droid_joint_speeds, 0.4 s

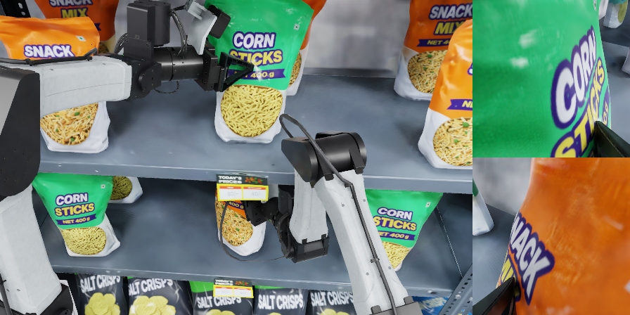R joints 20 154 54 84 -15 -4, 457 -36 -192, 78 57 -25, 59 -81 0, 54. L joints -18 98 74 8 37 8, 448 -5 168, 54 -81 -21, -83 -56 2, 61. Camera -246 -51 551, 74 5 -67, 7 -100 0

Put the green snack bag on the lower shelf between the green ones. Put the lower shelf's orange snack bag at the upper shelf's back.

[-0.01, 0.00, 0.00, 0.00, 0.00, 0.00, 0.84, 0.00, 0.01, 0.00, 0.01, 0.00, 0.00, 0.77]
